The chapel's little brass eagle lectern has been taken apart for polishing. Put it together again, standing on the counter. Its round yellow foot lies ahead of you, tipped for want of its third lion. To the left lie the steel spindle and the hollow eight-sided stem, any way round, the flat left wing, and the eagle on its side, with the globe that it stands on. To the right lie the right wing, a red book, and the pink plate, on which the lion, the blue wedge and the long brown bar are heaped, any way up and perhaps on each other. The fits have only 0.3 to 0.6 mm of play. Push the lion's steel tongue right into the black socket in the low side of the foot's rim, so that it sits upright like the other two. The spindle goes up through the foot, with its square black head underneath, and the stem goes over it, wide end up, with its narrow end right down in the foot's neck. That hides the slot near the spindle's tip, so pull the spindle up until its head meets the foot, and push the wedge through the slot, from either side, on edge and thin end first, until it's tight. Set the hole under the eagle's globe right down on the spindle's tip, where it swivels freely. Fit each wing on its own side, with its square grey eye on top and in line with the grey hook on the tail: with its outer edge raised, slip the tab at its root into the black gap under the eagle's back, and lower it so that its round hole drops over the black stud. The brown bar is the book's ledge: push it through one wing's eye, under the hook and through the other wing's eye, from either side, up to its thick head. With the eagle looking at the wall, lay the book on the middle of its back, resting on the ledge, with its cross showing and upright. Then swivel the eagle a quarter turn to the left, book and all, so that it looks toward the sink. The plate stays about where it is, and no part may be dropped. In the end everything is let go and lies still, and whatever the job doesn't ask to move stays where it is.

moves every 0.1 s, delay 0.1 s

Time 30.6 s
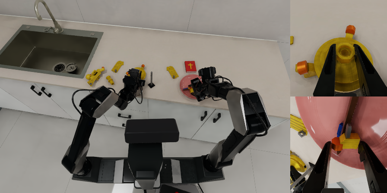C560 R562692372478583551535556425038 L488687404522515596596512476027

R500479501 L500474500
R500478503 L501470500
R500481503 L501467500504500497490
R500488502 L501469501505500496490
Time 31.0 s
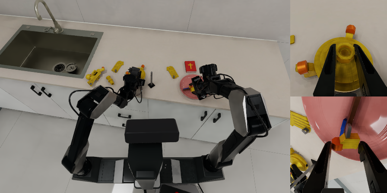C560 R562687372478583551535555424038 L488686403521522595596514475027

R500493501 L501470502506500496490
R500495501 L502470502506500495490
R500495501 L502470502506500495490
R500496501 L502470502507500495490
